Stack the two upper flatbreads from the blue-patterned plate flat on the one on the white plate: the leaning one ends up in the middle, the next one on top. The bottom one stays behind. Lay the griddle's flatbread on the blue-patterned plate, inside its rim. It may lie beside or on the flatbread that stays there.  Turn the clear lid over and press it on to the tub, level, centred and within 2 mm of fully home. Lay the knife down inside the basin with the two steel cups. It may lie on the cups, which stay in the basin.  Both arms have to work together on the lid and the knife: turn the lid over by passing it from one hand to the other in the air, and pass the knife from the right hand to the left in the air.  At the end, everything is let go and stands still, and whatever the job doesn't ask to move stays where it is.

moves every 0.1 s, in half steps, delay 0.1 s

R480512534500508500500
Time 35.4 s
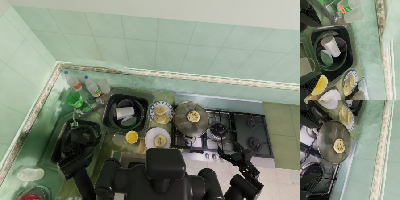C565 R630768296477556579596498529103e585751188 L413772316541558571587498451103e435753204

R462522567501516502500
R433526595504520502500
R426530610504524502500e485522531
R415528618505522504500e495524541
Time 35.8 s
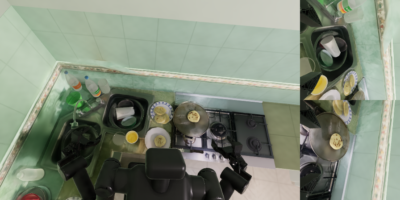C565 R624774310490556582599497514103e580755193 L413772316541558571587498451103e435753204

R418532611502520503500
R415530615505520504500
R415528618505522504500e466536586
R415532618504524505500e469530587
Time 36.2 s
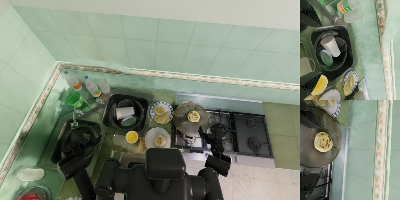C565 R610781332506555583600497495103e576761205 L413772316541558571587498451103e435753204

R415532615504522505500
R404536606504522505500
R401538596502526503500
R392544576486502505500
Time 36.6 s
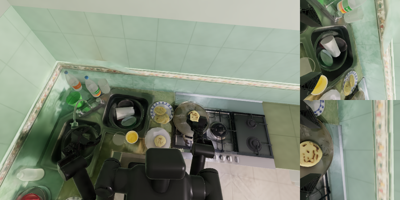C565 R595789354523553581597499474103e571766222 L413772316541558571587498451103e435753204

R387546559472478505500
R396532543463468507500e523492624
R389534531456460507500e527480636
R396530520456458504500
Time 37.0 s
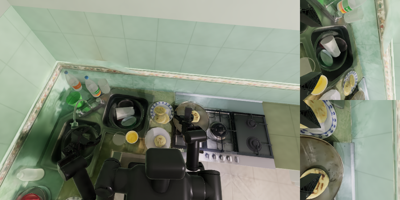C565 R570801362507573568599500490103e573765242 L413772316541558571587498451103e435753204

R388532512456458504500
R387536510457458506500
R402550504451456503500e556406649
R425556519466470500500e525416620
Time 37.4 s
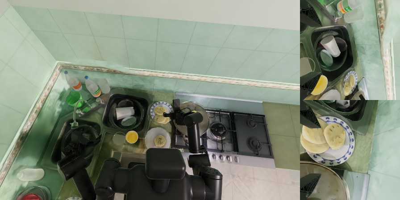C565 R545809362484590541598509519103e579757266 L413772316541558571587498451103e435753204

R453554541488490494500
R457564536495496496500
R454564536
R476536522
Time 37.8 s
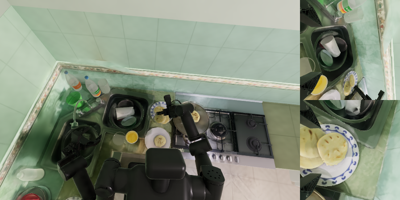C565 R534822369481594529596511527103e579745283 L413772316541558571587498451103e435753204

R494510505e503488510
R501498504e511492505
R512500503
R507500503
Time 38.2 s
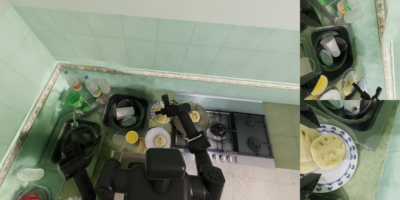C565 R531825370481594529596511527103e577742286 L413772316541558571587498451103e435753204

R504500502
hold
hold
R496528505500504500500
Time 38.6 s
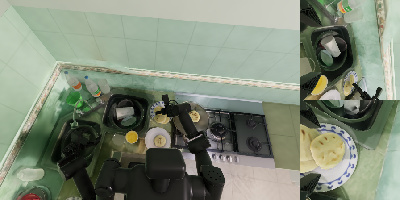C565 R532825370482594529596510527103e577742286 L413772316541558571587498451103e435753204

R491556509500508500500
R487556502500506500500
R487542502500504500500 Le483482483
R489534505 L528510519500512500500e469482491
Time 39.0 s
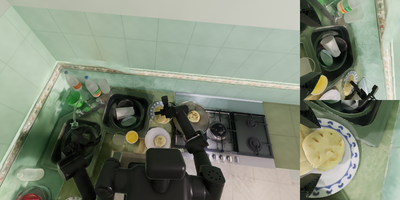C565 R531834372483594531597510523103e574742286 L413772316541557571587498451103e434753204

R489530508e478476521 L557526531498524501500
R495510506500500500473e493482517 L586532554503534498500
R505496504500498497473 L601534568503540498500
R504496502500500497476 L609536572502542496500e436502568
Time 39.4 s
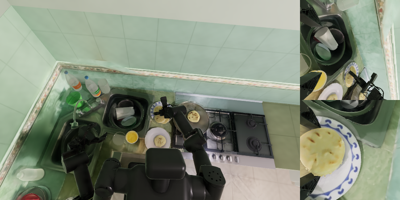C565 R529838373482594530597511522099e571740289 L425778323553557562577498436103e428752208

R504500499500500497480 L610534574505544496500e439504583
R502470496499500498480 L608536570503544498500
R501440492500500500480 L607534573503544498500
R498430480507500503490 L609532572503544498500
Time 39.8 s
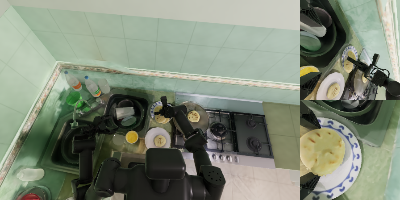C565 R530834372484594530597509522097e573741287 L448786337571555543553498415103e418754225

R497438458508500501490e563542450 L609534572503542498500
R496474419516500501490e569566411 L613534564501540502500
R501500398523500498490 L613534557500536507500
R491518371518500502490 L617536546493526527500
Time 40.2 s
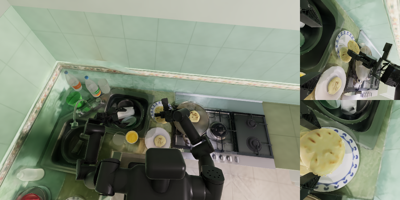C565 R530823363485591540597507522097e585749275 L470795348580557520525498403103e417755250

R489514375520502503490 L620542537484518546500
R491510378520502500490 L631534524485518551500
R491512371520500500490 L632534516486518552500
R490512374520500500490 L627536512486518549500
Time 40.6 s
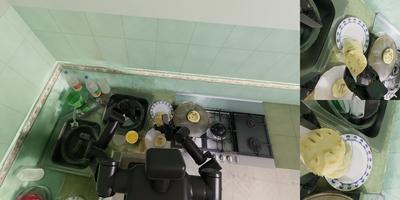C565 R530824341486583555598503521097e596759248 L492807353557582501514491401103e427753273

R489514372518500502490 L620536512486518545500
R487520383511500502490e519494390 L599544515491510529500
R488528395506498501490e508492408 L586552517498504511500
R491532413 L567564511
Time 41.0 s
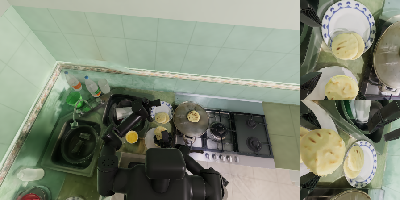C565 R529827319487575565598499520096e602759227 L513817355533594489508486401103e449748292

R494536423 L562568507
R496522456 L538542502
R497510482 L516514496
L503502500
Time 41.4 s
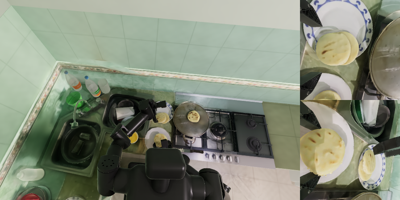C565 R528832308486575565598500521096e603757218 L522826357532594489508485401103e461747294

Le494496505
L502504499
L498504501
hold
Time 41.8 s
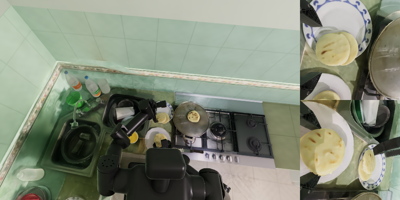C565 R528832308486575565598500521096e603757218 L522826357532594489508485401103e461746294

hold
hold
hold
hold
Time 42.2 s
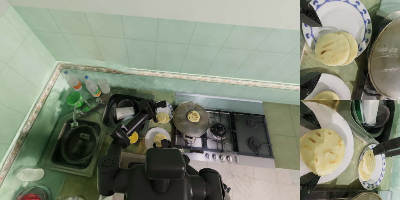C565 R528832308486574565598500521096e603757218 L523827357532594489508485401103e460746294

hold
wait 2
R500514497
R500528497
R503532493
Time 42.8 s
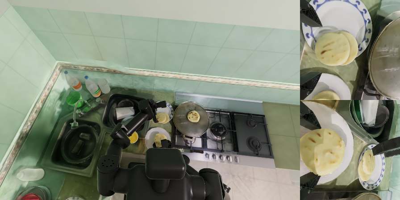C565 R528833308486574566598500521096e603758218 L522827357532594489508485401103e460746294

R502524496
R500514497500500500514 L509520499500494500500e505496504
R499506498500500500507 L519542496500488500500e518498502
R500502500500500500505 L515540494500492503500
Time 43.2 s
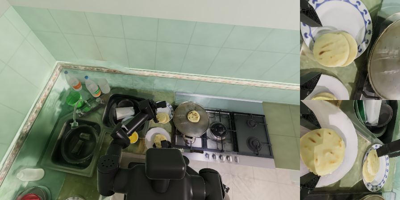C565 R528837307486574566598500521098e602758218 L523830357533594490512486402103e461746295

L517530493
R504470485 L515526494
R509436471 L515526494
R536424489494502499500 L510510497499500498467
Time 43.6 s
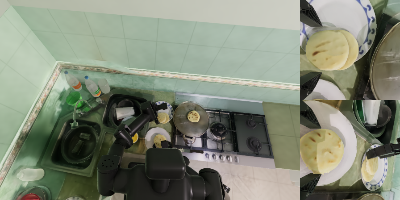C565 R528833306486574566598500520102e604757217 L526837356532594491514486402103e465746295

R563430512492502499500e541474492 L504496499499500498467e491492509
R594444555492504496500e539478514 L503492500500500497472e485492511
R609464572488504497500 L495498504501502502486
R621466593488504494500 L498468497501500502487
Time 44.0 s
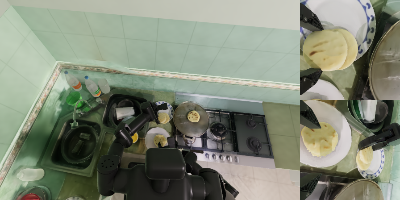C565 R540822308486580559598503519102e611752218 L526837356533594490514485402084e464745295

R622464597490506493500 L502436489500500500487
R622464597490506493500e524488564 L505438459507516500487
R622466594488506494500e519486568 L498458432511526502490
R621464595489506495500 L495478397510536503490
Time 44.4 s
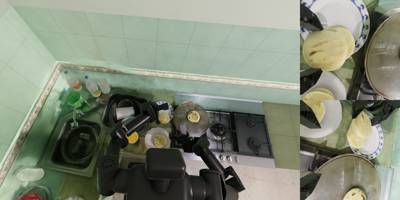C565 R562817324490586549599502517102e618749230 L526826351531595491509488401084e456746294

R621464595489506495500 L492484387512540506490e426512477
R622464594488506494500 L493488381514542505490e433506479
R621464593488506494500 L495484383514544505490
R604492586492504496500 L492498397508532504490
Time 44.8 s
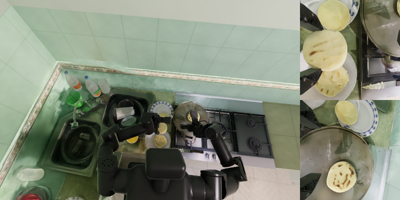C565 R585812341493591540599502514102e622744246 L526823329526596492481497402084e443749289

R588522577495504496500 L497508411507522503490
R563548556 L495524425504510502490
R545558549 L499532427
R519538523 L498522457
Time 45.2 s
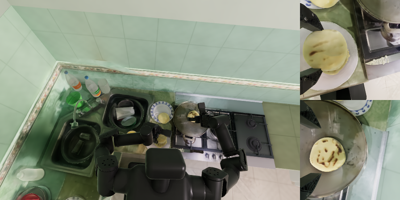C565 R601818355495593538599500512102e622738258 L525825312523597493469501405084e437750285

R506510505 L502506482
R501496504
R501498502
hold
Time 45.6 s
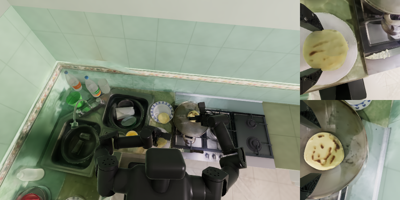C565 R603821357496593537599500512102e621738260 L524827308522597492468500405084e437752283

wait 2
L502514499
L503528498
R500520507 L500530497
R499540516 L501524494
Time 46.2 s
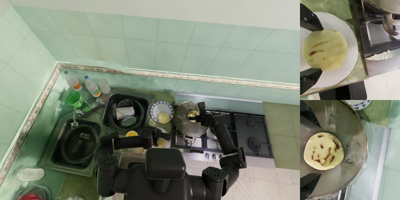C565 R603821358496593537599500511102e621738261 L525830308523597493468501405084e437753282

R497538512 L500514497499500498519
R497528510 L502506496499500498519
R500522510 L499502498498498501515
R497522510 L497502500498500501507
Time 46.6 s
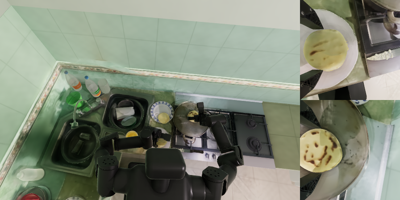C565 R603828360496593537599500511102e618739263 L525832308523597493469501405098e437753281

R496510505500500500473 L496468501
R498498501500500500473 L490434503
R500496500500500500477 L472420513502498496495
R500500497500500500480 L452424515500494493495
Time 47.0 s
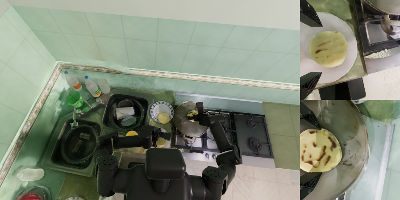C565 R602830361495593537599500511095e617739264 L523824308524597492469500405102e434751282

R488476501500500500481 L410450518497488485484
R475450506500500500481 L383474523496484478486
R438456523504496499482 L356496520493478480477
R405476539508494501483 L354498517492478481483
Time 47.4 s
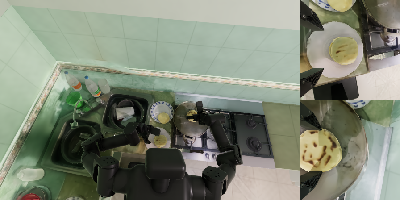C565 R599825361496593537599499511093e616739265 L507813312538592493476502403087e415745274

R378492536506492505483 L352504518493472493477e410446412
R384494537507492503490 L351512519495464506484e434450429
R386494538507492503490 L362516511494460512477
R386496538507494503490e426522531 L363516512496458518484
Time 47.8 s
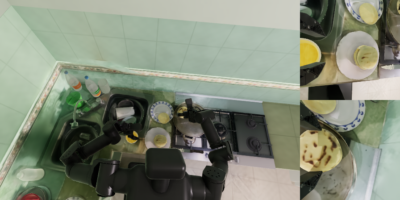C565 R577823368493591541599500516092e606743271 L479813317543590499498500400061e397734258

R388496539506494501490e422520532 L366516516495458521477
R380496535505494504490 L367514514494460519484
R387500535507494503490 L373524515495458521478
R393506536507494503490 L377536515495458524484e505514479
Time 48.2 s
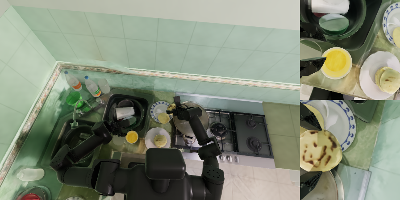C565 R554823375490589544598500521092e592746277 L452816322529595508528499404036e392728253

R409522528 L417558505487468527490e527544513
R422530525 L450578502482476530500
R435538522 L481568508488484524500
R438538520 L489554515491488519500
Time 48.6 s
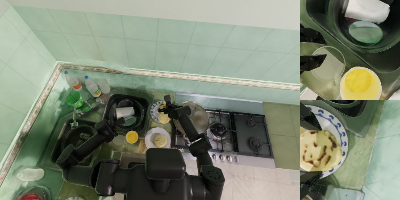C565 R537829381489588545597501522092e579745283 L434829322506600503549500413024e396734256

R464520511 L495530511494494509500
R486502505 L505508506
R502496506 L501500504
R499496506
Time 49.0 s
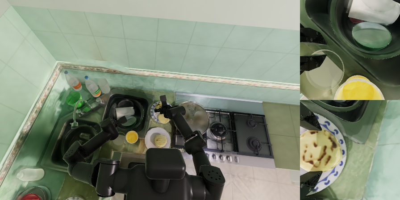C565 R531833382489589545597501523092e572743286 L433834324500600500552500415024e401738261

R499496506
R498496504
R497496502
hold
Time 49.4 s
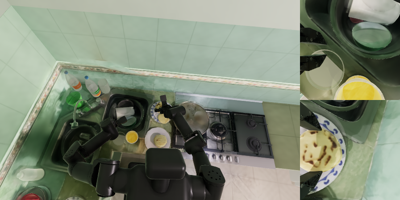C565 R531833382489588545597501523092e571743286 L433834324500600500553500415024e401738261

hold
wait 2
R504514499 L500508500
R508526497 L497514500
R508530494 L497516500
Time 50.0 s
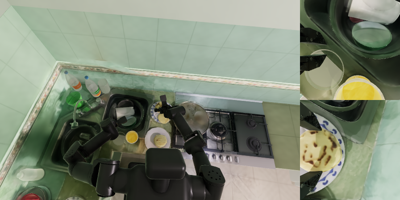C565 R531834383488588546597501523092e571743286 L433835324501600500552500415024e401739261

R504526495 L498516497
R501518494499500498514 L500510497
R503516490498500497511 L499504498
R503508493499500498509e507492507
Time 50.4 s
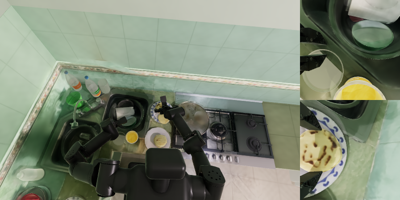C565 R531837383489588546597500523096e570742286 L433837324501600500552500415024e402739261

R502504496e509492506
R516504501
R510504497
R500506493
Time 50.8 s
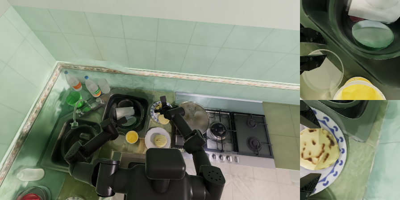C565 R532837383490588547597500523102e571742287 L433837324500600500552500415024e402739261

R499504496
R504502499
R504500502
hold
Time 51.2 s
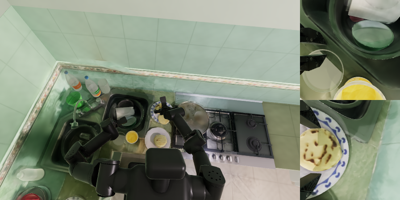C565 R531838382489588546597500523102e571742287 L433837324500600500552500415024e402739261

hold
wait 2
L500504500
L500508500
L502506499
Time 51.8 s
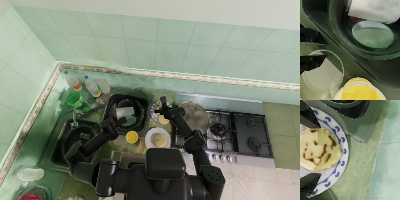C565 R532838382489588546597500523102e571742287 L433838324500600500552500415024e402740261

L502506499
L502508499
L500506497
L500500500
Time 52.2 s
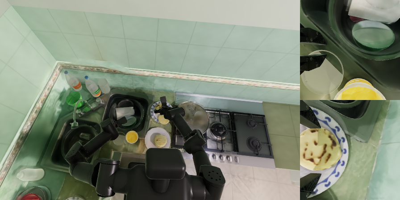C565 R532838382489588546597500523102e571742287 L433838324500600500552500415024e402740261

hold
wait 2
L500500500500500500475
L500498500500500500475
L499498498500500500484
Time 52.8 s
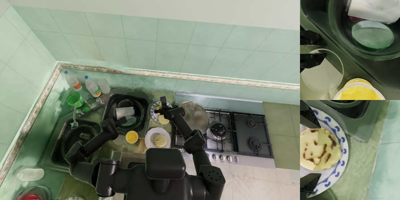C565 R532838382489588546597500523102e571742287 L433838325500600500552500415010e402740261

hold
hold
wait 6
R501468492 L487472499
R504434482 L473444500
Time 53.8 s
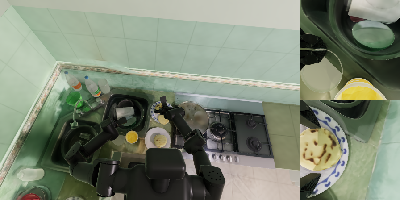C565 R532837382490588546597500522102e572742286 L432837324501600500552500415004e401739260

R498418474504496505500 L472422505506500495496
R493420463505494506500 L481412504511500487496
R487422441514486517485 L511412512518498474496
R477422423523478528485 L535414521527494466496
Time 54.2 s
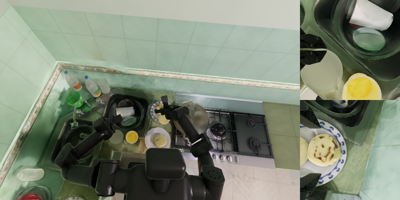C565 R531820376485586549597503526102e584746279 L430821326509599506553500415004e394731255

R478430405527474530475 L567434528534490458496
R473426401527474530482 L586456534535488453496
R472426397527474530477 L599464532534486448496
R473424398527474530484 L598458540537484451496e574582415
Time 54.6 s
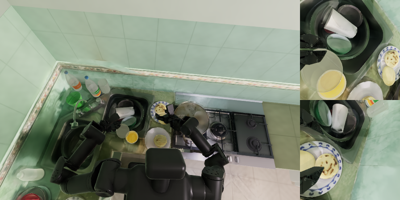C565 R525802360457568559588516544076e605751259 L446806335538587532558505419004e396735238

R473426394527474530477 L600456543537486449496e588580427
R474426396527474530483 L601454548539486448496
R473440404522476526479 L596458547537484449496
R471452415519478523486e520488429 L602458545535486450497
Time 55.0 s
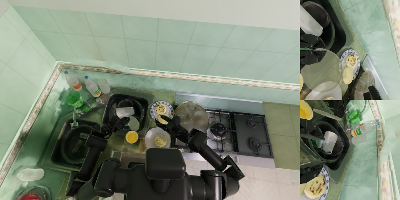C565 R519785341433543561573523564051e619747240 L466796345560555558567505426003e412749225

R452480441509488513491e487516455 L584468538528488457497
R438508461 L568474532523492466497
R452502478 L536486519512496482497
R479498488 L513496508504498495497
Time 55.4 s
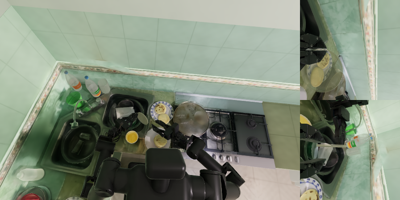C565 R511781331426534559567524570040e619748233 L482789352567526570572500431003e427758222

L502498503
hold
hold
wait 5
R489506508500500500492
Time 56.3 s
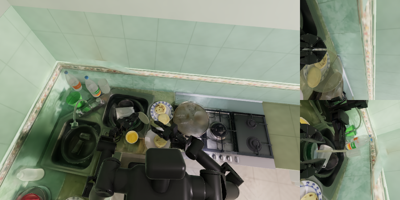C565 R509781330426533558567524571040e617749233 L483789353567524571573500431003e428759222

R477512519500500500492
R472514525501500502487
R470512527503500500491
R478508521500500500488
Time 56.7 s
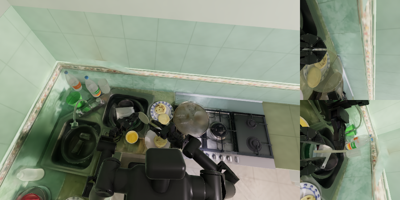C565 R505784333426533558567524571029e614752235 L483789353567524571573500431003e428759222

R485504516500500500492
R495502511500500500475
R499500506500500500478
R502498503500500500487
